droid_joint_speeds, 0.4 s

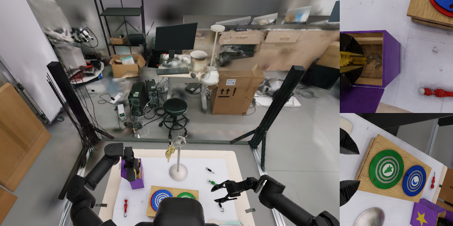R joints -107 -91 128 -118 -28 -13 55, 307 -225 199, -4 71 -70, 95 26 20, 43. L joints -67 50 -67 -78 -27 -54 -81, 471 279 134, 5 1 -100, -20 98 0, 19. Camera -75 20 1256, 71 2 -71, 2 -100 -1

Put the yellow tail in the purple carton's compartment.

[0.35, 0.69, 0.09, 0.81, -0.52, -1.20, -0.24, 0.51, -0.04, 0.01, 0.01, -0.02, 0.09, 0.00, -0.08, 0.79]
